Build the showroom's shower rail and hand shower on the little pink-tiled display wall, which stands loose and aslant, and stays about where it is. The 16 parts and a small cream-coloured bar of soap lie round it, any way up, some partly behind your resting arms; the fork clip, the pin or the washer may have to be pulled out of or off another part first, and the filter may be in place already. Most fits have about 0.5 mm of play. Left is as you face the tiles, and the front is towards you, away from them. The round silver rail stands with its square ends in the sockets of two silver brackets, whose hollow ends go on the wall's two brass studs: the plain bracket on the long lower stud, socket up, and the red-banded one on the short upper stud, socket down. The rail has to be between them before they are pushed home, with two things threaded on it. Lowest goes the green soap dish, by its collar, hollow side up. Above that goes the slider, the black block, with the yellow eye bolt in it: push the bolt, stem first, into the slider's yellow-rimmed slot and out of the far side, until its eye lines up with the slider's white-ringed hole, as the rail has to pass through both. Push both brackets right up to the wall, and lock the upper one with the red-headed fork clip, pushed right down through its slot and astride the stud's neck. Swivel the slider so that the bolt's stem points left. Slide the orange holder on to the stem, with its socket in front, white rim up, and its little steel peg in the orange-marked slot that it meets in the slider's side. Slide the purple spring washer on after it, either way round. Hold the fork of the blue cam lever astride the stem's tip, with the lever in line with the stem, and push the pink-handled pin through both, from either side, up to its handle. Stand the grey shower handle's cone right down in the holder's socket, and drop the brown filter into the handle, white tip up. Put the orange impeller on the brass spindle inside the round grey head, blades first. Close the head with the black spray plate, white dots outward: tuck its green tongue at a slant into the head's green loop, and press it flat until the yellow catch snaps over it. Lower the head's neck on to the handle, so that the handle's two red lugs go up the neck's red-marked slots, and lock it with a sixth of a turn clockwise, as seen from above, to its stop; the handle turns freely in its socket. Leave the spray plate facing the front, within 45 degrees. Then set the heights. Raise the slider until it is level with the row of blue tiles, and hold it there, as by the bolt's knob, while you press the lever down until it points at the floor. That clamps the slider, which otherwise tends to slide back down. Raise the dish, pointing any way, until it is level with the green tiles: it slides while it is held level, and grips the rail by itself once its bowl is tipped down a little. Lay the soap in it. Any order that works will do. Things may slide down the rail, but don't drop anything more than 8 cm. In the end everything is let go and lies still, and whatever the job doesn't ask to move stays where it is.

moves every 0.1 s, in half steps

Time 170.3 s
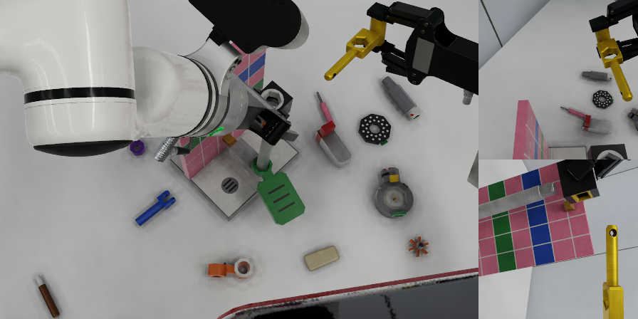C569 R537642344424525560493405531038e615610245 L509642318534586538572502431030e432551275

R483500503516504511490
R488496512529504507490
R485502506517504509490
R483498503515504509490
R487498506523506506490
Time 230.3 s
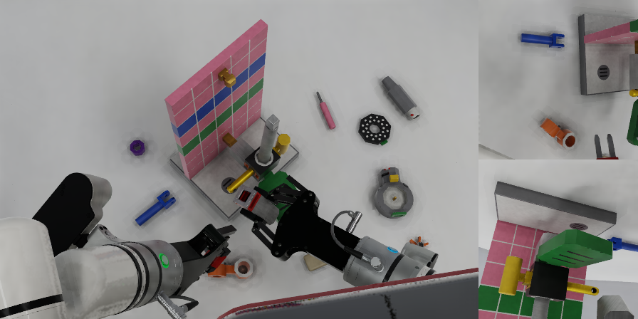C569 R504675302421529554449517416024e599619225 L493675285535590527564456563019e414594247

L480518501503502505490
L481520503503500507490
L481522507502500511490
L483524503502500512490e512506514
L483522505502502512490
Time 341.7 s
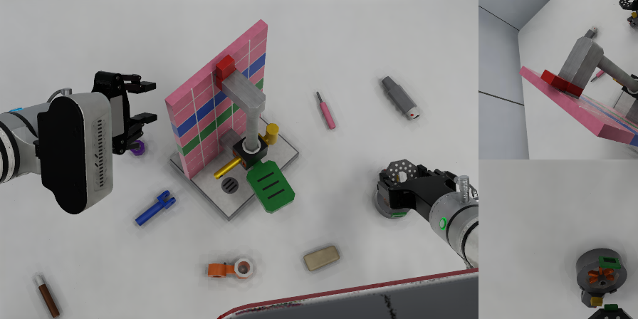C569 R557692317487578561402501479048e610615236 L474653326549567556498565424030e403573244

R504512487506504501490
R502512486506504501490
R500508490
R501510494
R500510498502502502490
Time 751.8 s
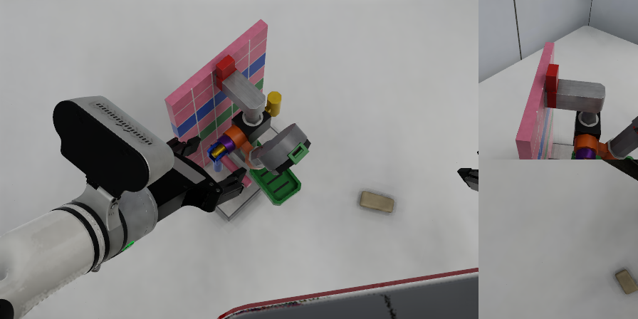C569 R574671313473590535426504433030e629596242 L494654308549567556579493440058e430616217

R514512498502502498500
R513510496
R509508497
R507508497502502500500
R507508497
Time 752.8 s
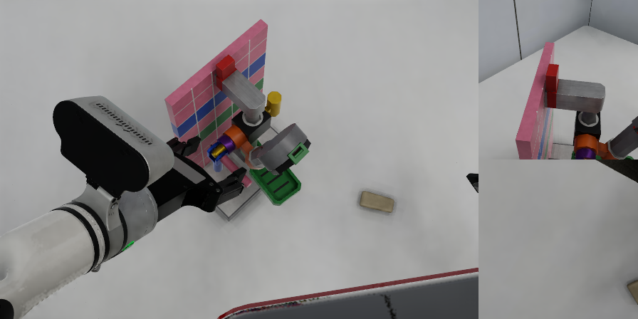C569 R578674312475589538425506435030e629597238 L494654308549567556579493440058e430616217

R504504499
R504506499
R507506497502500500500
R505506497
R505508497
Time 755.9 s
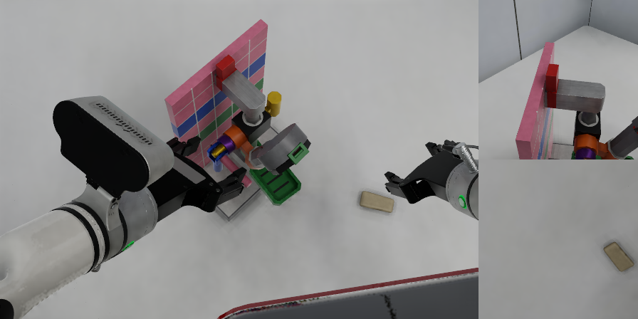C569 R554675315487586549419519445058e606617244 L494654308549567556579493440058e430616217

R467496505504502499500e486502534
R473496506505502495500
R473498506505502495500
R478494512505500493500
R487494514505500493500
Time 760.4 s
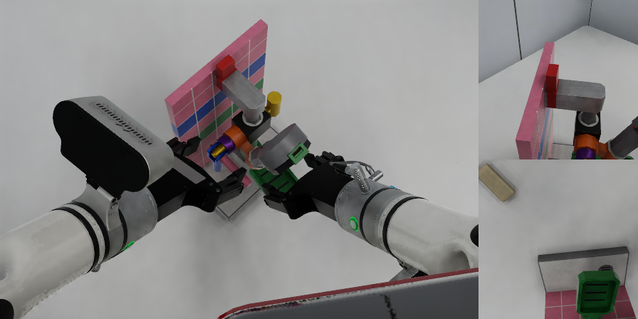C569 R515669309460577550421499438058e600601281 L494654308549567556579493440058e430616217

hold
hold
R511494506
R521490508
R527486511
R527488511
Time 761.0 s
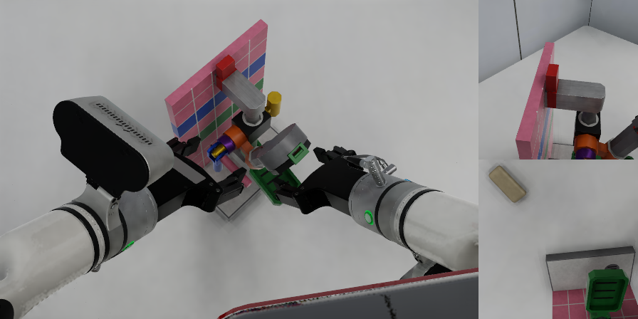C569 R519667311460577549422499438058e604598281 L494654308549567556579493440058e430616217

R526488513
R526488513
R527486511e528488489
R527486511499498504500e539484482
R525488508497498506500
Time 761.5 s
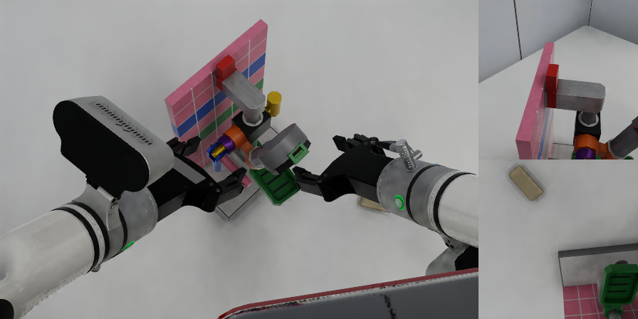C569 R525664313458577549422497437058e612593279 L494654308549567556579493440058e430616217

R529488511497496506500
R523488510497496506500
R524478512496492510500e551460474
R520464514496486513500e558442471
R515448517495488517500
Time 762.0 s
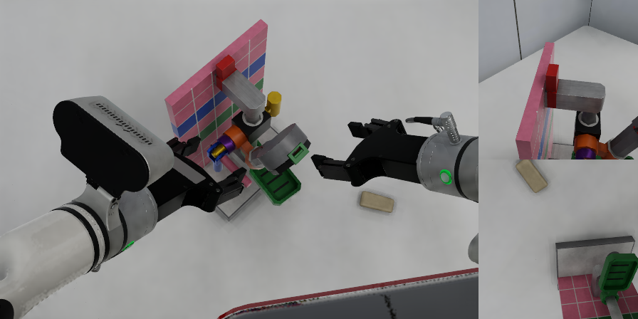C569 R529658315447574541429488431058e623580275 L494654308549567556579493440058e430616217

R503432519494486521500
R485414520498484522500
R478404521500484522500
R465400516500484522500
R464400522501488520500
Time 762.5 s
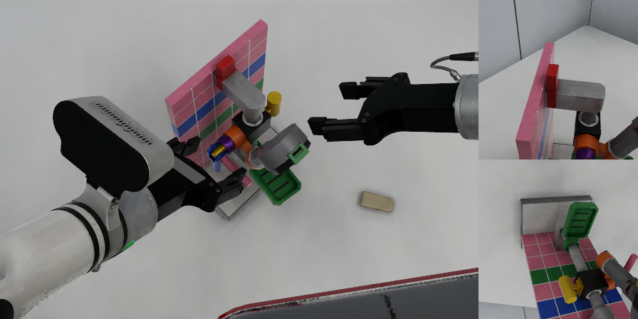C569 R523637317428562530443471423058e625555278 L494654308549567556579493440058e430616217

R455400517502486523500
R453398516504486523500
R453398516506486525500
R453398516506486527500
R469422517504490525500
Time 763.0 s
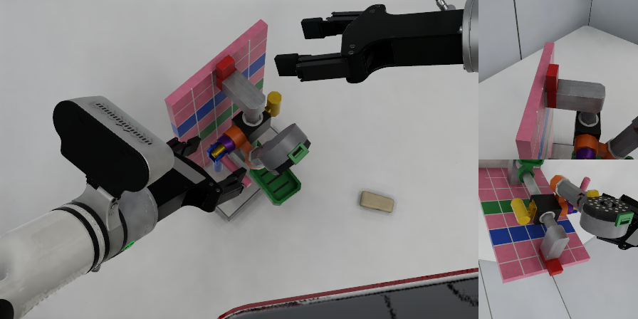C569 R512612321413544522460462417058e618539281 L494654308549567556579493440058e430616217

R481440515505492521500
R499440520502496511500
R506426523
R507446519e503472482
R503480509e508496491
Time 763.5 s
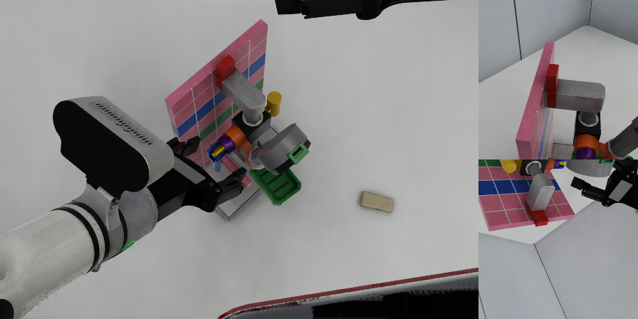C569 R511598325409537520465460415058e617534279 L494654308549567556579493440058e430616217

R504504503
R502502502
hold
hold
R505510497486508502500
R507520493471516503500
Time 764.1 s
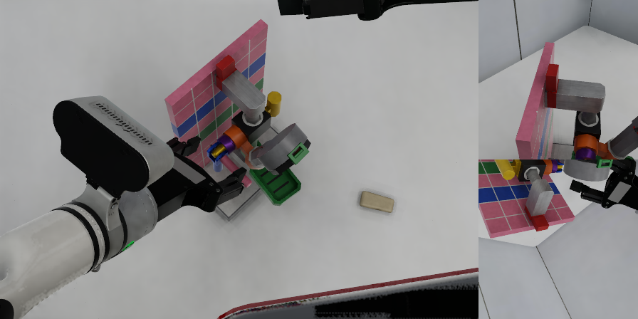C569 R512600325410538521462454419058e617535279 L494654308549567556579493440058e430616217

R510524489465518504500
R510522491465518504500
R509524493467518505500e513516494
R508524491467518505500e517520495
R510528489467518505500
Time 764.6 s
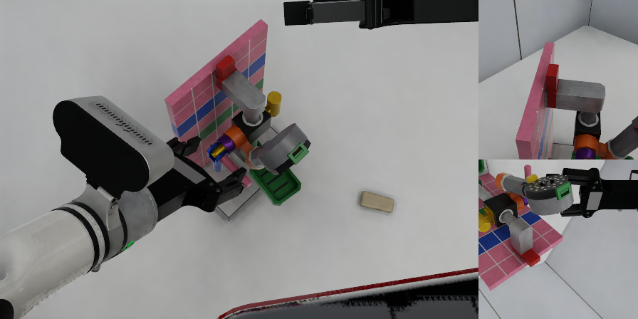C569 R514605323412541523453431445058e619537278 L494654308549567556579493440058e430616217

R508526489467518505500
R506522489464518506500
R508524489465518504500
R506524489467518505500e515520494
R504522488468518507500e519526493
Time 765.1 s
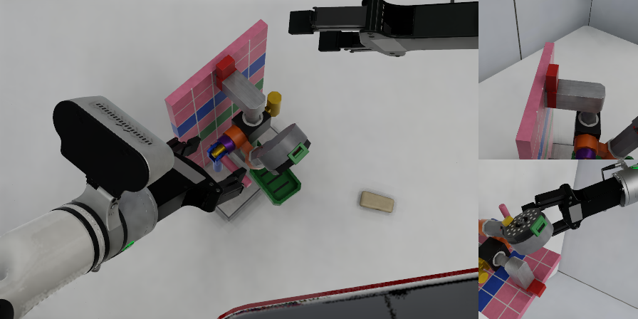C569 R516611321414544525450416477058e621539277 L494654308549567556579493440058e430616217

R510528488469520505500
R510526489466520507500
R504522488466520508500
R506524489466520507500
R504522487466520507500
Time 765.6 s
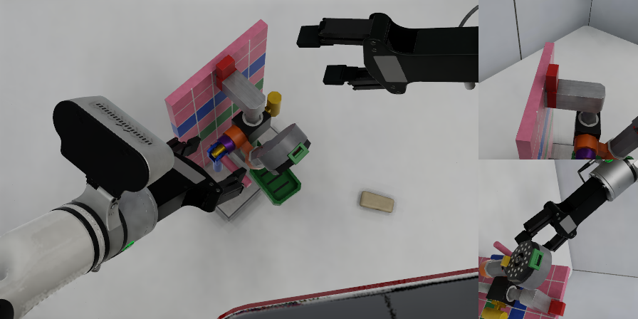C569 R518617319416547527454412512058e623543277 L494654308549567556579493440058e430616217

R506524489468520507500e513522494
R506524489468520507500e513526494
R506526487468520507500
R506524489466522508500
R504522488466522508500
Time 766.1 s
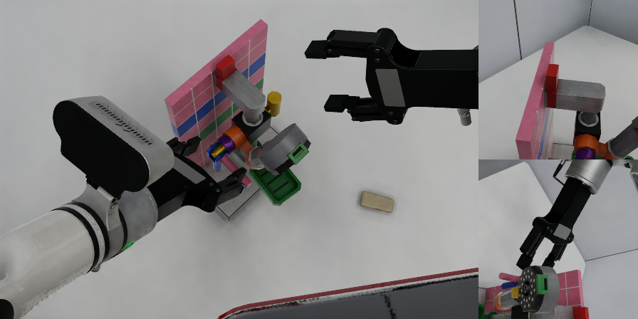C569 R520623317419550529466417545058e626548275 L494654308549567556579493440058e430616217

R504522488468522507500
R504522488468522509500
R506526487466522508500
R506524489468522509500
R502520488470524509500e522556475
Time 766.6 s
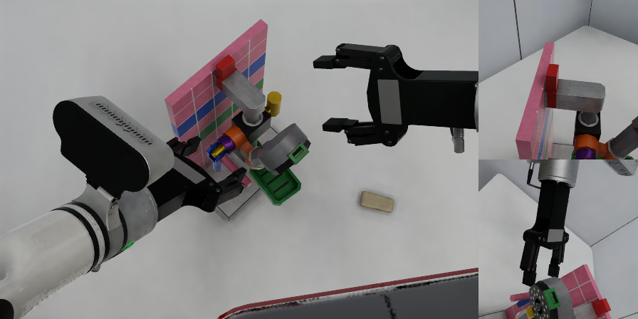C569 R521628315421552532483432572058e629555273 L494654308549567556579493440058e430616217

R504524487468524509500
R506526487470522507500
R504524488468524509500e516572464
R502522488470522511500e513580460
R503528482463524512500
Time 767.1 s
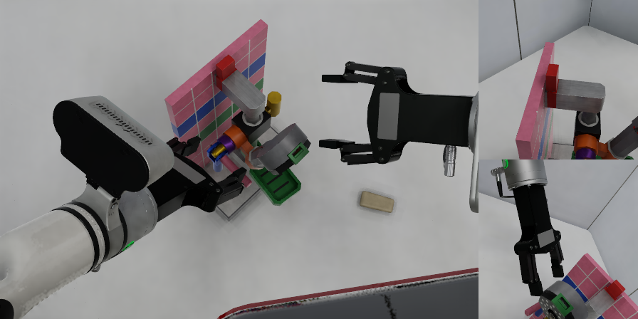C569 R523633313424555533505454588058e633571265 L494654308549567556579493440058e430616217

R502524488468526511500
R502520490472524509500
R500522486472524509500
R502520490472524509500
R500520490472524511500
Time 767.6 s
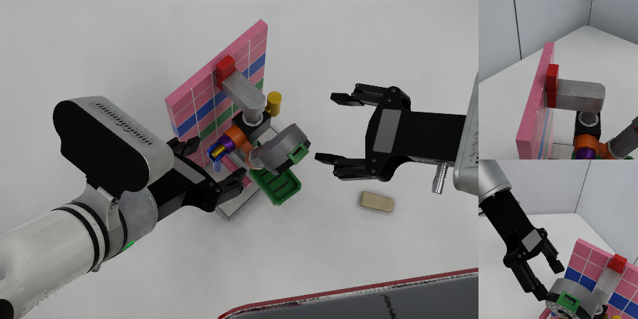C569 R524639311427558535529480593058e632584258 L494654308549567556579493440058e430616217

R501520492472524511500
R500520490472524511500
R499518492474524512500
R499518492474524512500
R499518492472526511500
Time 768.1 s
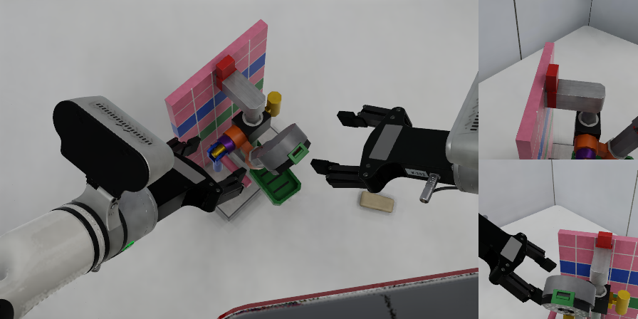C569 R525644310429560537551507586058e629593251 L494654308549567556579493440058e430616217

R499516492474526510500
R497516491474524510500
R497516491474526512500
R499518494474526512500e473540465
R499518494476526512500
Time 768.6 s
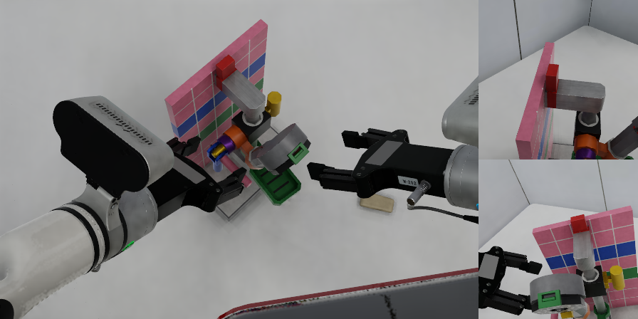C569 R525649308432563538567531567058e624602244 L494654308549567556579493440058e430616217

R497518493473528514500
R499518494474528512500
R499516496476526512500
R497514495478526512500
R499516496476528512500
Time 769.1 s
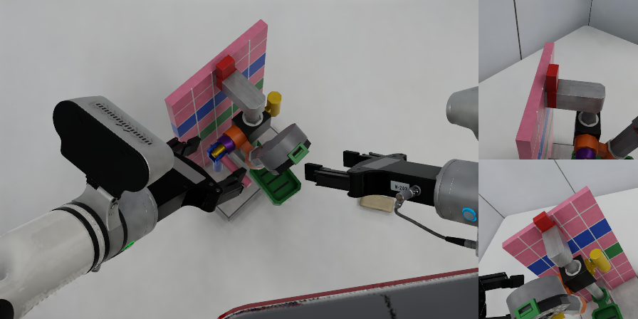C569 R525654307436565540576551539058e617610237 L494654308549567556579493440058e430616217

R497516495476528512500
R496516497475528514500
R496516497475528514500
R498518498478528512500
R496516497478528512500
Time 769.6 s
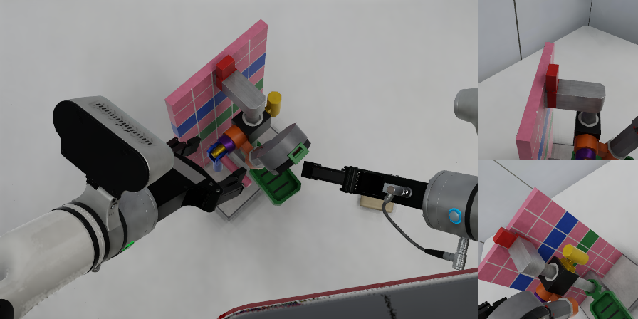C569 R525658306438567542575565507058e609615231 L494654308549567556579493440058e430616217

R497516495476528512500
R496516497477528514500
R496516497477530514500
R498516500478530512500
R496514499478530512500
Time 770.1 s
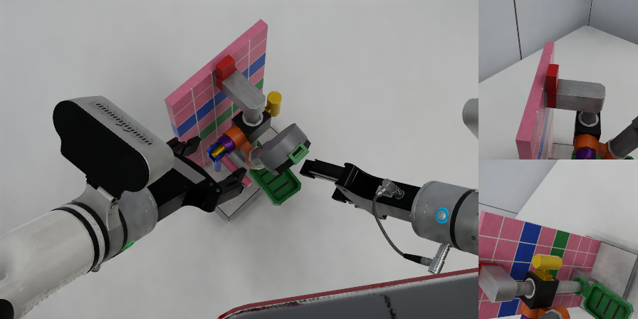C569 R525663305442569543565571474058e599619225 L494654308549567556579493440058e430616217

R496516499477530514500
R496516499477530514500e487502492
R496516499479530515500e495500495
R498516500482526511500
R498516500480530513500
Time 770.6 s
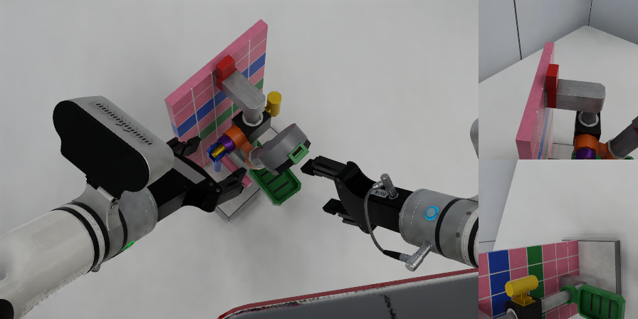C569 R524667305445571545545570444058e593620221 L494654308549567556579493440058e430616217

R494514501479530515500
R494514501479530515500e485502495
R494514501479530515500e492502499
R496514501482528511500
R493514503482530513500
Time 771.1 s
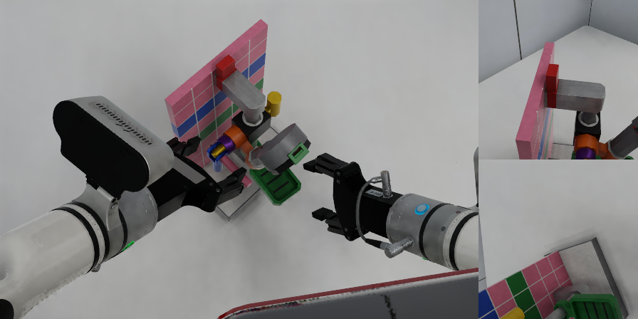C569 R523671305449572546518562423058e587621219 L494654308549567556579493440058e430616217

R492508501488518510500e500500502
R494506501490516509500e511500506
R499510504491518507500
R498510502488518508500
R494506501488518508500e497502504
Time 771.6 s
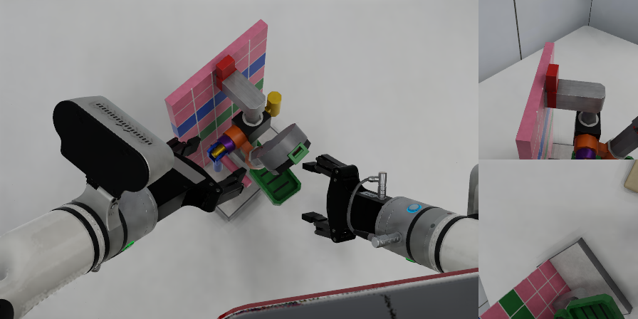C569 R522673305451573547499553415058e583621218 L494654308549567556579493440058e430616217

R496506501490518509500e507502507
R496506501493512507500
R500508502493512505500
R498506502493514505500
R494506501493514507500e511502510
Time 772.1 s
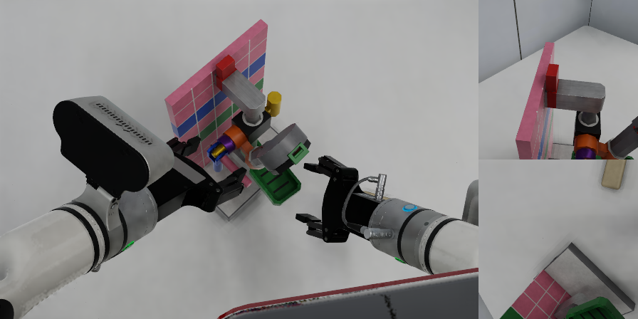C569 R521674305453574548484546413058e582621218 L494654308549567556579493440058e430616217

R493504503493512507500e520502515
R499506504495508503500
R500506502493510505500
R498504502493514507500
R496504501493514507500e511502510
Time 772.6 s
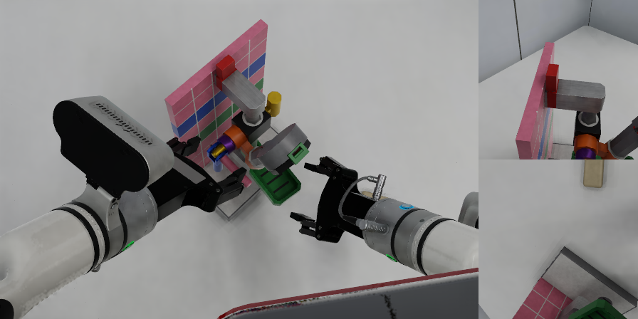C569 R520676306454574548471539412058e583622219 L494654308549567556579493440058e430616217

R494504501493512507500e520502515
R499506504495508503500
R497506504495512505500
R497502504495508503500
Re522502516
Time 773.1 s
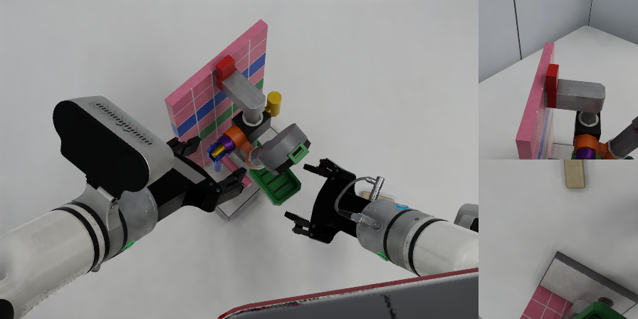C569 R520677306455575548462533413058e583622220 L494654308549567556579493440058e430616217

Re526500516
hold
hold
hold
R495504503495514507500
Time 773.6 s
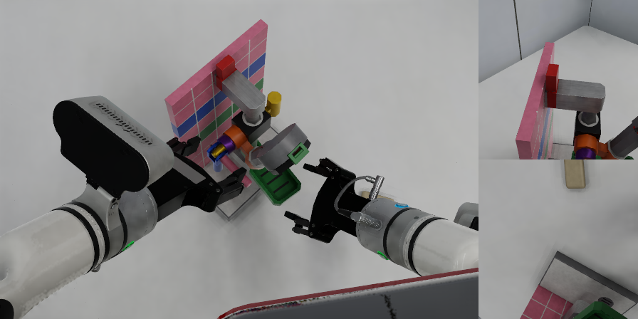C569 R520677306455575548462533414058e585622222 L494654308549567556579493440058e430616217

R491508505487528514500
R487512504483532515500
R487512504483530515500e494504513
R489512506486528514500
R489512506483526517500
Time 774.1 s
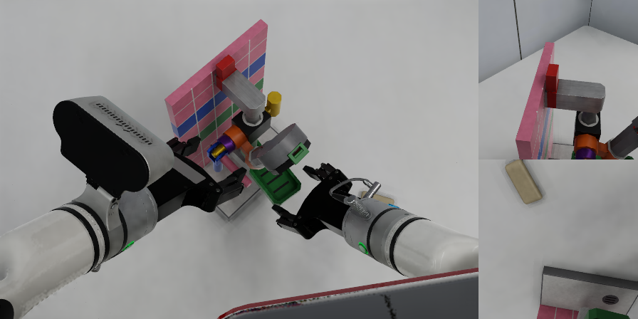C569 R518680308458576549435512425058e582623223 L494654308549567556579493440058e430616217

R493504505490514511500
hold
hold
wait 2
R513458504506496511500
R527416511510492522500
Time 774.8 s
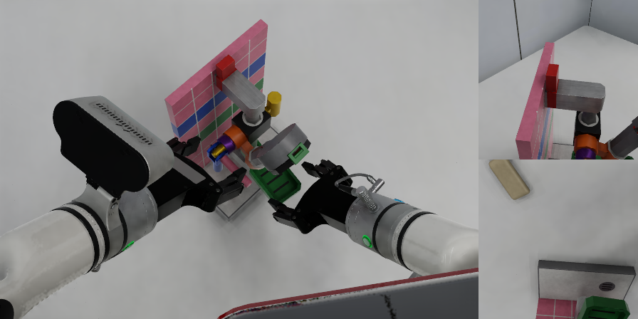C569 R518674309452572549433506426058e588621225 L494654308549567556579493440058e430616217

R542402515514490525500
R542404513514488527500
R544406514513486529500
R548412514513486529500
R548424514513488529500e607418512
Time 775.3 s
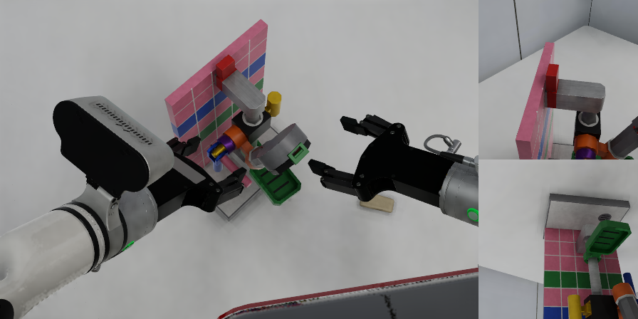C569 R527649312429549550443499418058e616610227 L494654308549567556579493440058e430616217

R554434517511490530500e571432502
R554444517508492534500
R554442519508490538500
R532460514503496529500
R506484503498500512500
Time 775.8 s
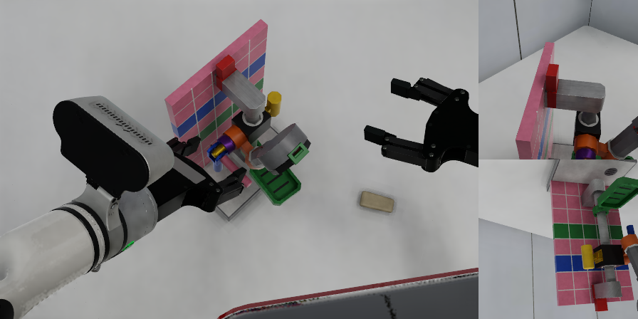C569 R537637316416528547450494414058e621605226 L494654308549567556579493440058e430616217

R495500495
hold
hold
hold
R496512501487506506500
R489522502472510511500
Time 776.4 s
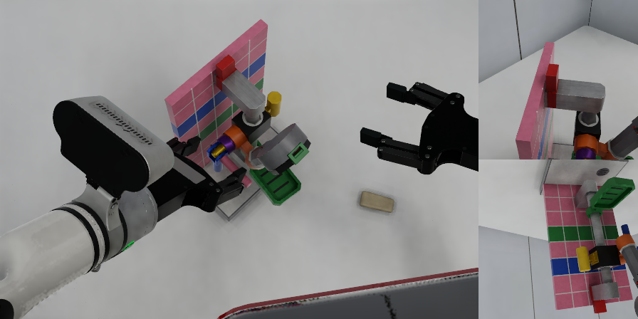C569 R536639315416529547448486416058e621605227 L494654308549567556579493440058e430616217

R489528502467512513500
R491528505467512513500
R495518503481506507500
R495516505483506507500
R493524505474510510500
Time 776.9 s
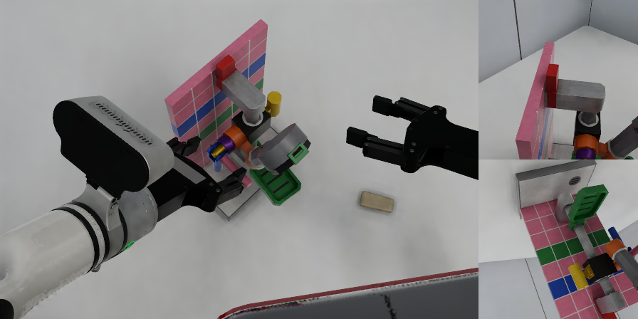C569 R534644316417532547444461427058e622605229 L494654308549567556579493440058e430616217

R493520503481508507500e510492516
R493518503481508507500e511492518
R495524505474512510500
R495518503481508507500
R495518505481508507500
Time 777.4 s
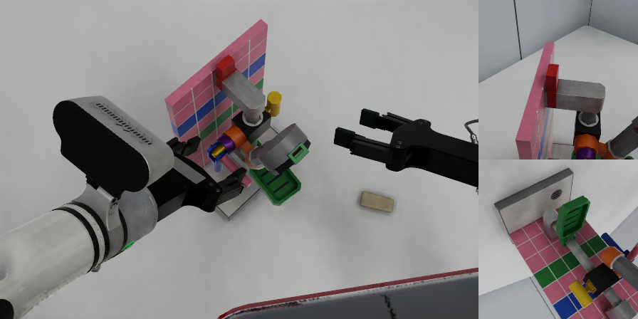C569 R531649317419535547442444441058e623604233 L494654308549567556579493440058e430616217

R493524507474510510500
R493520503481508507500
R493518505481508507500
R491524505474512510500
R495520505483508507500
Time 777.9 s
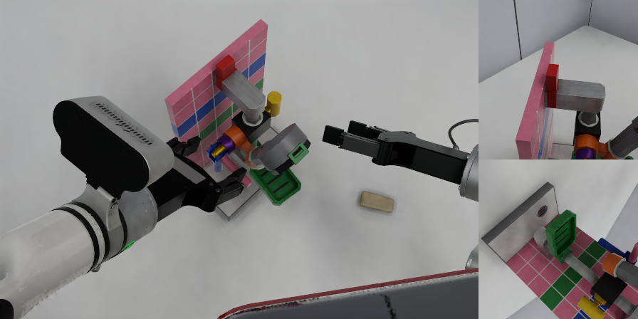C569 R529654317420538546443429459058e623604237 L494654308549567556579493440058e430616217

R495520503483508507500
R489524504474512512500e504496525
R489516502480510509500e504494523
R497518508481510507500
R493524505474512510500
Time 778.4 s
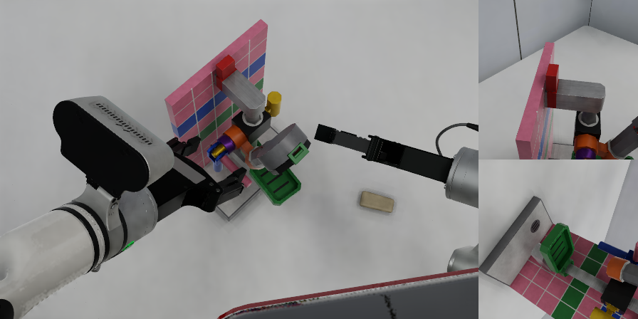C569 R527660318421540546447418480058e623604242 L494654308549567556579493440058e430616217

R493518503481510507500
R491516505481510507500
R489522504474514512500
R495516505483510507500
R493518503481510507500
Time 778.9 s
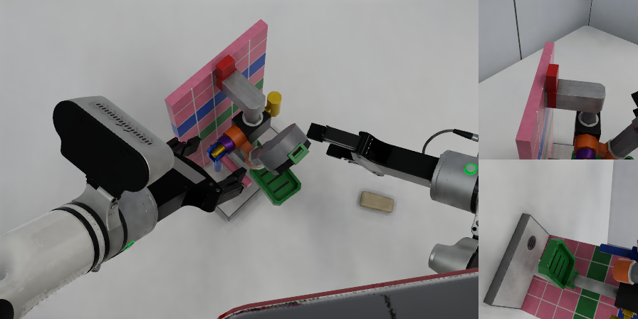C569 R525664319422543545452412501058e622604246 L494654308549567556579493440058e430616217

R489522502472514511500
R491526505469516513500
R491526507470518511500
R487526504470518511500e495496532
R487522504469518513500
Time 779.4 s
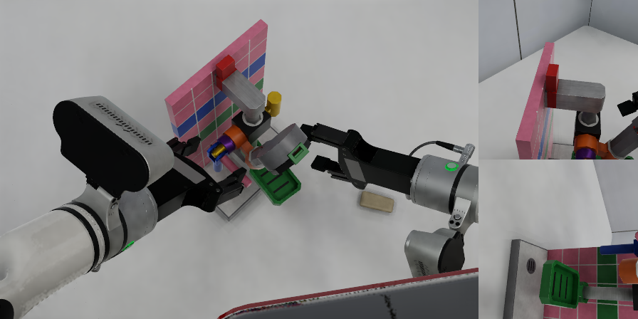C569 R522671319424547545465412532058e620604252 L494654308549567556579493440058e430616217

R495522507467520513500
R493522505470518511500
R489520502469518513500
R489518502469520513500
R492518501470520511500
